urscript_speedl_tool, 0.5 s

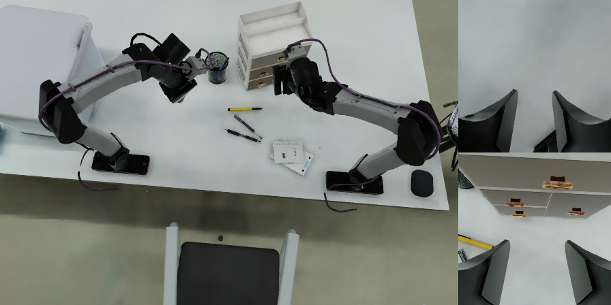R 203 863 596, -27 49 83, 94 -3 33, 67. L -158 864 530, 31 92 25, 49 7 -87, 42. Camera 1036, 2 94 35, 100 -2 0

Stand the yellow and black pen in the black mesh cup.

speedl(in_tool([-0.051, 0.169, -0.166, 0.02, -0.39, 0.04]), a=5) # right
rq_move(60) # right
speedl(in_tool([0.144, 0.145, 0.145, -0.24, -0.19, 0.59]), a=5) # left
rq_move(131) # left
